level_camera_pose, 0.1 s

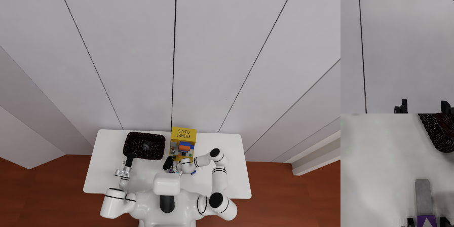R 27 1419 361, -24 96 12, 44 0 90, 47. L -254 1283 495, 18 -19 96, 98 14 -15, 62. Camera 1435, 1 85 52, 100 -1 0
R507855340476596512544500590047 L437821374518481596598514485062

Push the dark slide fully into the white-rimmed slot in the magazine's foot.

R507855340476596512544500590003
